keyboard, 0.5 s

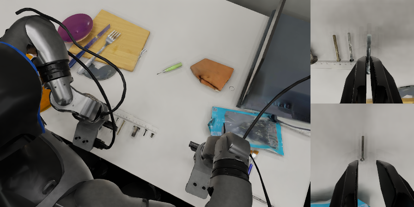R 121 719 107, -1 100 1, -93 -1 37, 21. L -138 722 220, 5 99 14, -92 -1 40, 4. Camera 756, 0 94 35, 100 0 0

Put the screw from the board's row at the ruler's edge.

R> a1 r1 w1 z2 L> a1 r1 x4
